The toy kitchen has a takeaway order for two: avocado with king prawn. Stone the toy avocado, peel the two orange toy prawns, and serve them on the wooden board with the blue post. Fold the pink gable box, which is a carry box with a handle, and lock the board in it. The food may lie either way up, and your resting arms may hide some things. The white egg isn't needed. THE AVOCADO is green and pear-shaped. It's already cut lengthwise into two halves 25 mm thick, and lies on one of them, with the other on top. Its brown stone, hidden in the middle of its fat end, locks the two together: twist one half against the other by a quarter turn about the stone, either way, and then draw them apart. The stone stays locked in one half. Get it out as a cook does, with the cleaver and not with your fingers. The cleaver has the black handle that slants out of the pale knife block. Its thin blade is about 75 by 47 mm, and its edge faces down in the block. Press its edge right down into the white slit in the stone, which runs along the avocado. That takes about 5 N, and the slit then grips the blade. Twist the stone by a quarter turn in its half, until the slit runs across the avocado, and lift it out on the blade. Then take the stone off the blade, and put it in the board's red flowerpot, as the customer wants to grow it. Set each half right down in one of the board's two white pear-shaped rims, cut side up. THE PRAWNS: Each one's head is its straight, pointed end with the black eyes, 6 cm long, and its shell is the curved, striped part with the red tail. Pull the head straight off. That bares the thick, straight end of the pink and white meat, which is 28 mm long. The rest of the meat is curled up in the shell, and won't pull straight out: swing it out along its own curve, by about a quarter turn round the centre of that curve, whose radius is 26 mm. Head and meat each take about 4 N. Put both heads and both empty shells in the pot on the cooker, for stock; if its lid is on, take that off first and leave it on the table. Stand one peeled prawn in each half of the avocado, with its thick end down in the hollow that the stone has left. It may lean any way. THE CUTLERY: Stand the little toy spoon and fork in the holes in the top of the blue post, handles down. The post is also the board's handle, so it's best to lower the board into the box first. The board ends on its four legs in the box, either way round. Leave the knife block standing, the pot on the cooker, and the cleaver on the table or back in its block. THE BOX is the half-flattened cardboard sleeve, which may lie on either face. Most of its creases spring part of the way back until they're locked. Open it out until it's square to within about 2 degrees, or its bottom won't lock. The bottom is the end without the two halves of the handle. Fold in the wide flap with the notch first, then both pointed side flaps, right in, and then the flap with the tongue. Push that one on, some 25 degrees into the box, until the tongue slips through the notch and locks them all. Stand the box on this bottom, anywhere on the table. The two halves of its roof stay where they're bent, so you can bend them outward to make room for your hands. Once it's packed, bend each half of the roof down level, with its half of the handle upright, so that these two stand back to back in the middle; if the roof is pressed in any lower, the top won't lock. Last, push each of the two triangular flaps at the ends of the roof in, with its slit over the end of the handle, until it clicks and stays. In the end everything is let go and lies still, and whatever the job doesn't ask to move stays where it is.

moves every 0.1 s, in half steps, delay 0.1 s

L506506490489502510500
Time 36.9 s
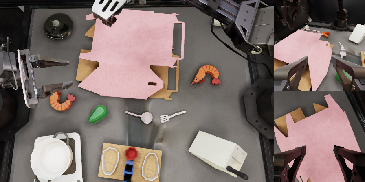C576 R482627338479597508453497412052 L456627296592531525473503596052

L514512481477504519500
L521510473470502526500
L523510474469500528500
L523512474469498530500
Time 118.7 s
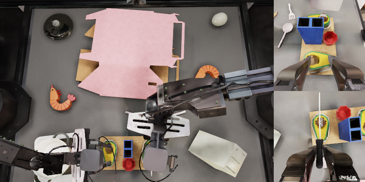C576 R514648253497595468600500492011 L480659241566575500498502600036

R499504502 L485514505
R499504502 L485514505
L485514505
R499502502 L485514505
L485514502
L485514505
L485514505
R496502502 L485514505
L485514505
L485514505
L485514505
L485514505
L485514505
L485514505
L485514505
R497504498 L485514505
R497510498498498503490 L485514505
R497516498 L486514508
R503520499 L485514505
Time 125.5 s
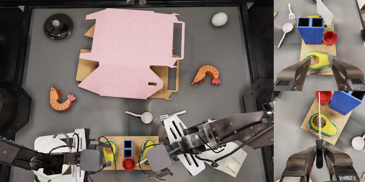C576 R523655244469594487539500408011 L480659241566575500498502600036

R506498475502540501490 L485514505
R502498473502538501490 L486514503
R502500473502538501490 L485514505
R499500471502538501490 L485514505
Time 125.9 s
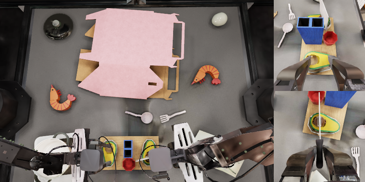C576 R523655241467594496513500401011 L480659241566575500498502600036

R498498473502538501490 L485514505
R497494475502538501490 L485514505
R494486472501538503490 L485514505
R494482475502534501490 L485514505
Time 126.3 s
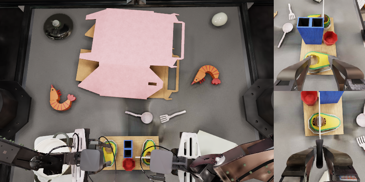C576 R524655237468595504487500401011 L480659241566575500498502600036

R490476478501532503490 L487514506
R487468483500518504490 L485514505
R488462485499506506490 L484516507
R489452488499500506490 L485514505
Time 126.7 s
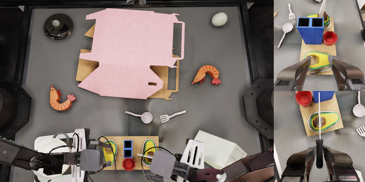C576 R524652236470595509477502403011 L480659241566575500498502600036

R490442489496500507490 L487514506
R489430488496498507490 L485514505
R490424489497498508490 L486514503
R489444491497498508490 L485512505
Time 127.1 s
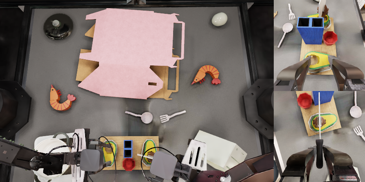C576 R524646236470595509476502403011 L480659241566575500498502600036

R489460491497498508490 L486514503
R490472489496498507490 L485514505
R489472488497498508490 L485514505
R489474491497498508490 L485516505
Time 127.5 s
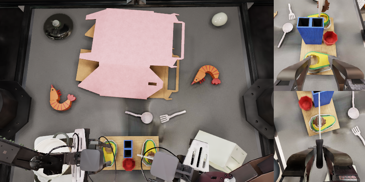C576 R524644236470595509476501403011 L480659241566575500498502600036

R489474491497498508490 L487514506
R490474489497498508490 L485516505
R490474489497498508490 L485514505
R490476489497498508490 L485516505
R489476491497498508490 L485516505
R489474491497498508490 L485516505
R489474491497498508490 L485516505
R489474491497498508490 L485516505
R490474489497498508490 L485516505
R489474491497498508490 L485516505
R487474490497498508490 L484516507
R489474491497498508490 L485516505
R489474488497498508490 L484516507
R489476491497498508490 L485514505
R474442508499492513490 L491464504503502502500
R456406525502486520490 L496416502502502501500
R440392540506480525490 L470386507499500497500
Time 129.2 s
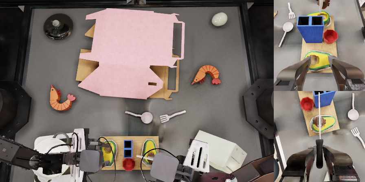C576 R522639237467594508481502402011 L479656241564577501501498600036

R431396551506480528490 L444376515497496493500
R436432550506480525490 L449388518500500493500
R442462544504482524490 L464408520503502492500
R447482540505482522490 L481416526503502492500
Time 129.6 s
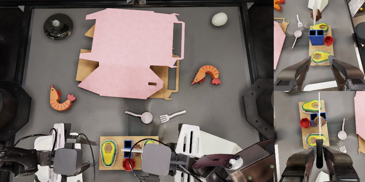C576 R512630246455589507495505400011 L472635245567574501501498600036

R466488528505488515490 L493438515501502494500
R482486514501494510490 L522444514501502494500
R492482502500498507490 L548446518503500495500
R494484501499498506490 L556444523503500495500
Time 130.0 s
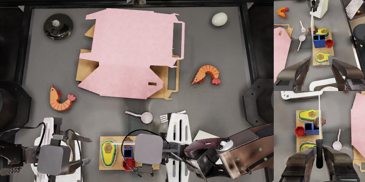C576 R509630249452588507498507400011 L475626247569572500504496600036

R496482500499498506490 L545458518
R496480500499500506490 L539482513
R496480500 L538498507
R496480500 L536504506500500496500
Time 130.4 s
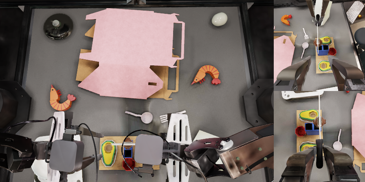C576 R509630249452588507498506400011 L482624248570572501503495600036

R493480500500500507490 L534500507
R493480500500500507490 L529498506
R497484498 L523496505
R497486498 L520496505
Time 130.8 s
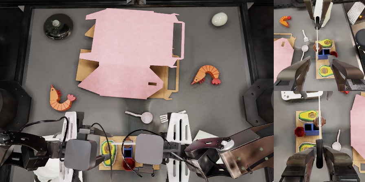C576 R509630249451587507498507400011 L486626248570571501503495600036

R495486497 L520494505
R497488498 L522494506
R497486498 L519494507
R497488498 L513492506
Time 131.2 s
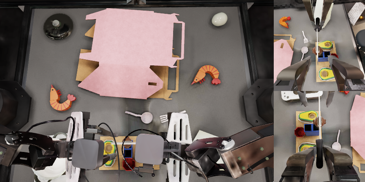C576 R509630249451587507498507400011 L489627249570571501503495600036

R497486498 L507490504
R497488498 L505488503
R495486497 L504488505
R497488498 L502490504
R497490498 L505488503
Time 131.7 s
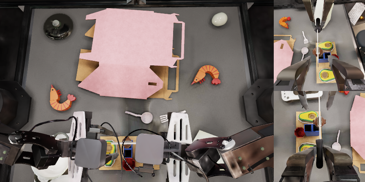C576 R509629250451587507498507400011 L489627249570571501503495600036

R498490496 L504490505
R498492496 L504488505
R497492498 L504488505
R497492498 L504488505
R498492496 L503488502
R498490496 L504488505
R499492497 L503488502
R499492497 L504488505
R499494497 L504488505
R499494497 L504488505
R499494497 L504488505
R498494496 L502488504
R498494496 L502488504
R498494496 L504488505
R498494496 L504488505
R498494496 L504488505
R497494498 L504488505
R499494494 L504488505
R498494496 L503490507
R499496497 L503488502
R498494496 L502490504
R498494496 L508500505501502498512
R498494496 L515510509503502499512
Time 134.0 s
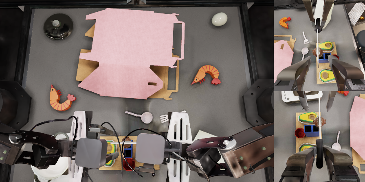C576 R508629250450586507498507400011 L490628249570571501504495600044

R498494496 L523516509503502499507
R498494496 L522514506
R498494496 L520508505
R498494496 L512500503
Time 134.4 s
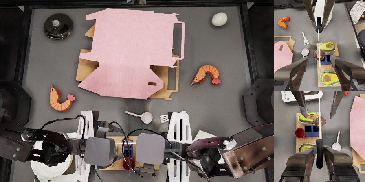C576 R508629249450586507498507400011 L493631250570572501505494600047

R498494499 L512500503
R499496497 L512502503
R498494499 L514502504
R498494499 L514502504
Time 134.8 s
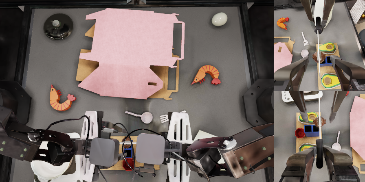C576 R508629249450586507498507400011 L495633250570572501506493600047

R498494496 L512500503
R498496499 L508494503
R498494496 L504496505
R498496496 L503492502
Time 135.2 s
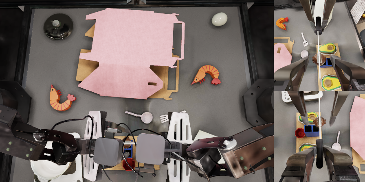C576 R508628249450586507498507400011 L496634250570571501505493600047

R498494496 L503492502
R498494499 L503492502
L503490502
R497494498 L501492503
R498494499 L501492503
R498494499 L501492503
R498494499 L502492504
L502490504
R498494499 L502490501
L502492501
R498494499 L501492503
R498496496 L501492503
R498496499 L502490501
R498498499 L502490501
L501492503
L501494503
L501492503
L502492504
L501492503
L501494503498498499460
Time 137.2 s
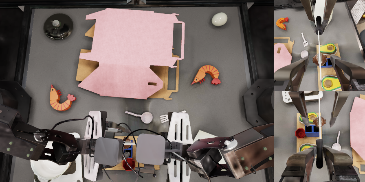C576 R508628249450586507498507400011 L496634250570571501505493600041

L501492503498498499460
L502492501498498499466
L502492501498498499471
L502492501499500497471
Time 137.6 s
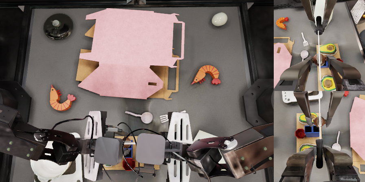C576 R508628249449586507498507400011 L496634250570572501505494600029

L502492501499500497471
L501492503
L501494503
L502494501
L501494503
L501492503
L501494503
R500500496500500496490 L502492504
R503498492500500493490 L501492503
R505486492499498497490 L501492503
R506474494 L500494504
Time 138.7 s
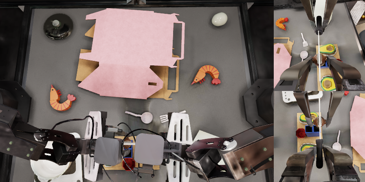C576 R508627249451587507497506400011 L496633250571571500505494600029

R520476494 L500496504
R535476493500498500490 L498500503
R561492496 L498500503
R581514498 L497504505
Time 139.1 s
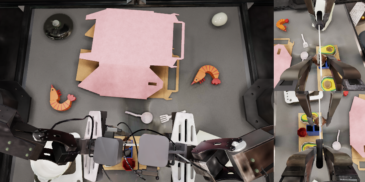C576 R514624247450587505498505400011 L496633250571571501505494600029

R561518505
R555528518494498494490 L470490495493494503490
R562538529486498492490 L441480489489486507490
R565542536484498492490 L428478484486484508490
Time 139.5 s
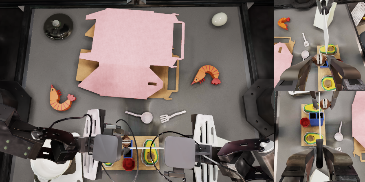C576 R524627248451587499500499400011 L491630251569572502498499600029

R566548541480498490490 L428484476485486509490
R571552541477498488490 L430490476484484511490
R568554542476498490490 L435494479484482511490
R571554541474500489490 L442494476484482511490
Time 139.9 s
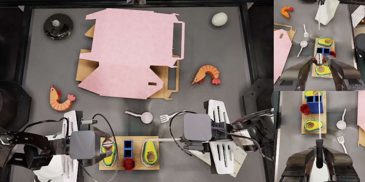C576 R535633254455588485503485401011 L481627248565576502486509599029

R572556540472500488490 L449494476484480511490
R570554539472500488490 L455494477486482510490
R571554537471500487490 L464496478488482511490
R572556535469500485490 L472498478488480511490
